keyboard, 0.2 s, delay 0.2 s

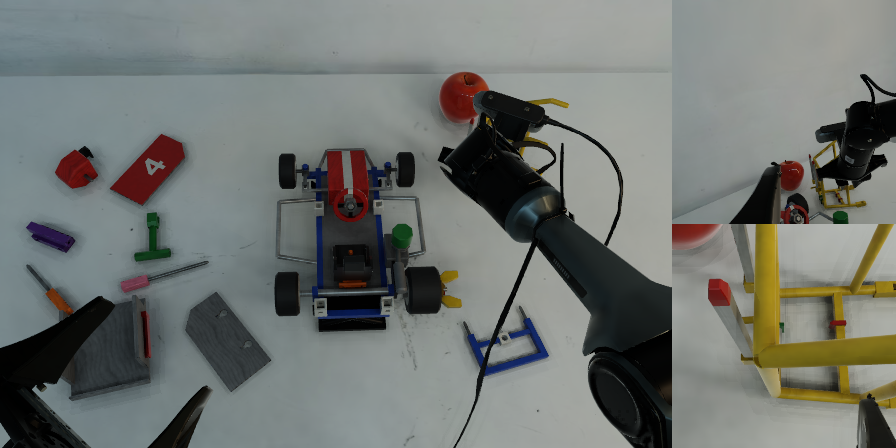R 226 607 455, 37 79 49, 86 -8 -51, 21. L -128 358 119, 62 -15 77, 79 10 -61, 88. Camera 684, 0 85 53, 100 0 0

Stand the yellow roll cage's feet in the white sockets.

R> d2 f4 w2
